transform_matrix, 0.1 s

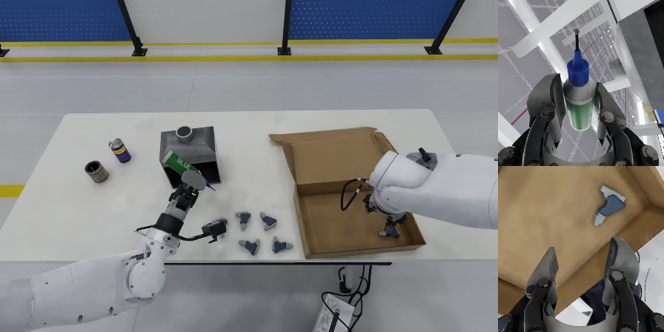R 462 -308 98, 16 -21 -96, -65 -76 6, 55. L 516 175 211, 92 -35 15, 32 48 -82, 34. Camera 145 25 774, 58 2 -81, 1 -100 -2
right matrix: 0.745 -0.648 0.157 0.462 -0.615 -0.759 -0.214 -0.308 0.258 0.062 -0.964 0.098; gripper: 0.055
left matrix: -0.213 0.319 0.923 0.516 -0.802 0.482 -0.352 0.175 -0.558 -0.816 0.153 0.211; gripper: 0.034

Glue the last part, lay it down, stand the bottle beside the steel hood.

right matrix: 0.665 -0.730 0.157 0.461 -0.690 -0.682 -0.244 -0.338 0.285 0.054 -0.957 0.094; gripper: 0.056
left matrix: -0.213 0.319 0.924 0.516 -0.801 0.484 -0.352 0.175 -0.559 -0.815 0.153 0.211; gripper: 0.000
